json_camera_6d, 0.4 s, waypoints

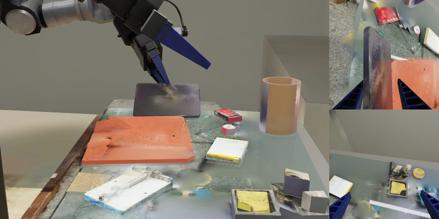R 45 -75 564, 82 53 23, 8 28 -96, 103. L 7 -62 1052, 52 82 -25, 3 -31 -95, 50. Camera 321, 0 -96 -29
{"right": {"position": [0.045, -0.075, 0.564], "rotation": [0.570, -0.799, -0.189, 0.081, 0.284, -0.955], "gripper": 0.103}, "left": {"position": [0.007, -0.062, 1.052], "rotation": [0.857, -0.482, 0.184, 0.028, -0.313, -0.949], "gripper": 0.050}}

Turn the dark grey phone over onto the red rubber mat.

{"right": {"position": [0.045, -0.075, 0.564], "rotation": [0.570, -0.799, -0.189, 0.081, 0.284, -0.955], "gripper": 0.103}, "left": {"position": [0.010, -0.064, 1.047], "rotation": [0.857, -0.481, 0.184, 0.028, -0.313, -0.949], "gripper": 0.045}}
